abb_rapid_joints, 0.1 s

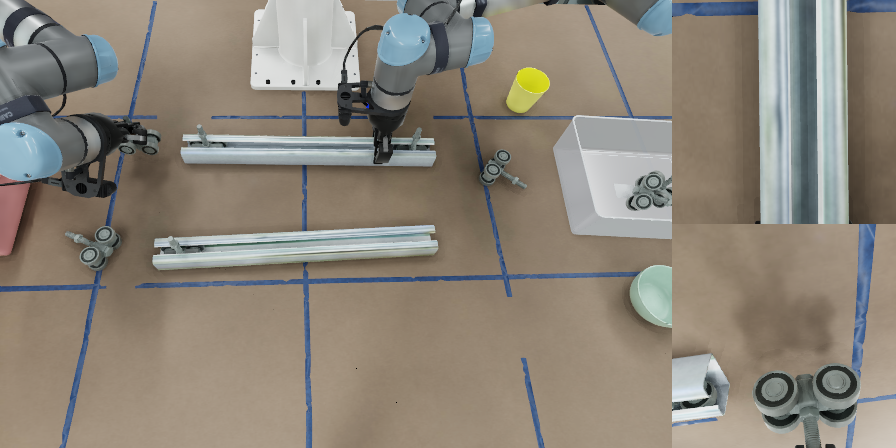R joints 44 -74 103 -126 153 35, 301 -347 98, -69 10 -72, -19 -98 5, 18. L joints -21 -117 -104 -95 -104 16, 310 156 25, 0 0 -100, -100 3 0, 54. Camera 853 -6 814, -42 7 -91, 5 100 5
T_ROB_R: MoveAbsJ [44.2,-73.6,102.6,-125.5,152.8,35.5], vmax, fine, tool0;
T_ROB_R: g_MoveTo 17.7;
T_ROB_L: MoveAbsJ [-20.8,-116.6,-103.7,-94.7,-103.7,16.3], vmax, fine, tool0;
T_ROB_L: g_MoveTo 54.1;

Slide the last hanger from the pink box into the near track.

T_ROB_R: MoveAbsJ [42.1,-72.5,99.1,-120.1,154.2,37.7], vmax, fine, tool0;
T_ROB_R: g_MoveTo 0.4;
T_ROB_L: g_MoveTo 13.6;
